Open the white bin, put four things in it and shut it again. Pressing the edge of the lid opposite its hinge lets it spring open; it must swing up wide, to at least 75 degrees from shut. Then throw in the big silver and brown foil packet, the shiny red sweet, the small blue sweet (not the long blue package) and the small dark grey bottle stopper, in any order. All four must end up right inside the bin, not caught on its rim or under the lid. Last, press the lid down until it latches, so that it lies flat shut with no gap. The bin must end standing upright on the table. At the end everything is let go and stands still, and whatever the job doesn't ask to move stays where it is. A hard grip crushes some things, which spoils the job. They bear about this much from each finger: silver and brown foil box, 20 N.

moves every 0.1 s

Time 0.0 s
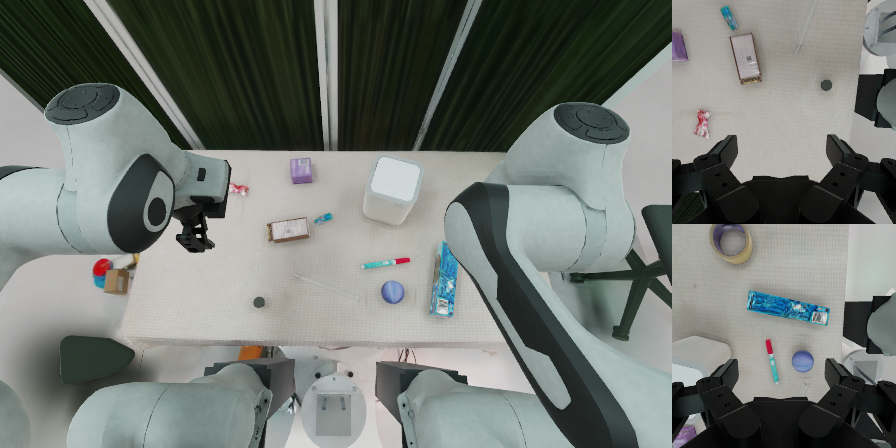C568 R566652302502600498498498400085e563566186 L439649308501600502502502400085e438566188

R493504511
R487508522
R482512531500500500473
R482511532500500501473
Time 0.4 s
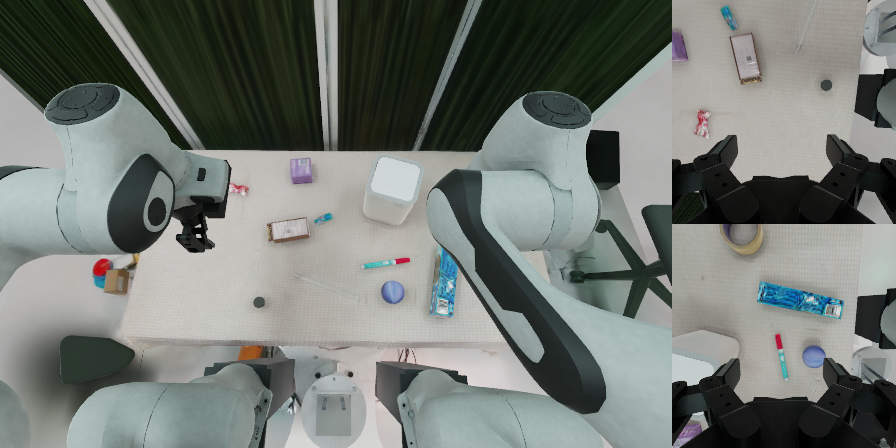C568 R561655311502600499499499400077e563562195 L439649308501600502502502400085e438566188

R483509530500500501477
R483509529500500500469
R482510530500500500478
R482510530501500500486
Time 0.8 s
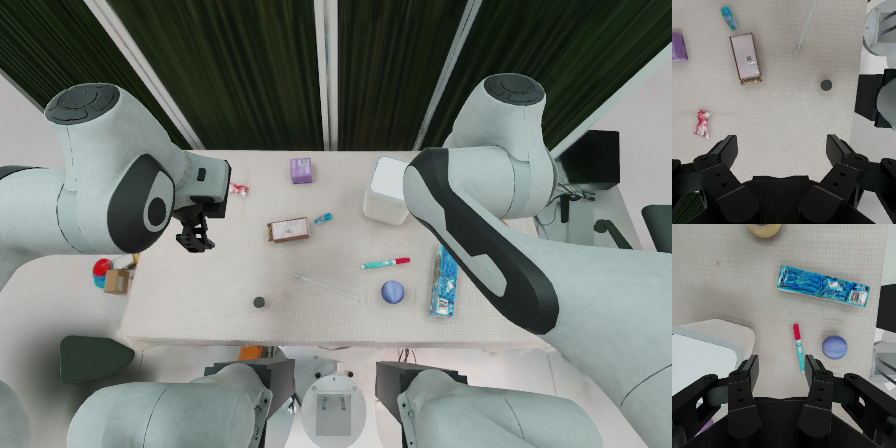C568 R553659323501600499499499400044e562559210 L439649308501600502502502400085e438566188

R483510530500500500479
R483510530500500500483
R483510531500501501487
R484509529501501501479
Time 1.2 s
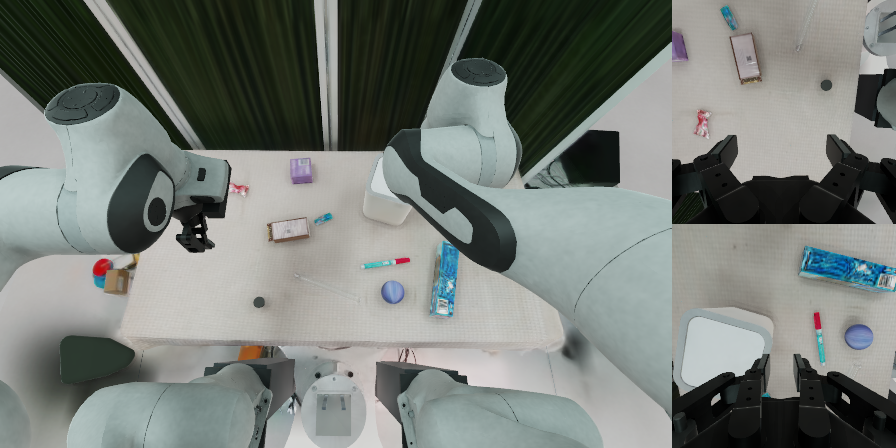C568 R546664335500600500498500400023e561558224 L439649308501600502502502400085e438566188

R485508524500500500484
R487507520500500500487
R491506517
R495504513
